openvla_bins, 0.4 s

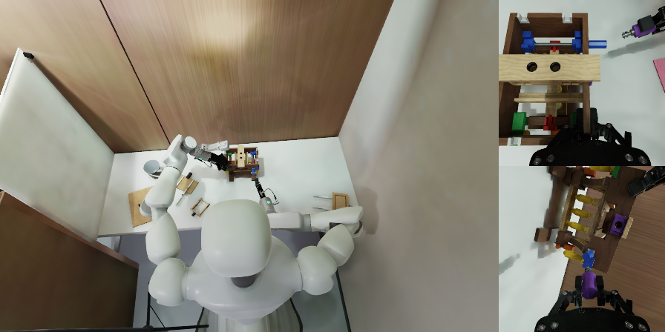R 40 81 1312, -23 -61 76, -33 -69 -65, 17. L -103 -3 1352, 73 34 60, 3 85 -52, 8. Camera 1298, -3 -52 -85

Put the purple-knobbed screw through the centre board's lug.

90 116 129 167 117 170 0 128 128 128 128 128 128 0
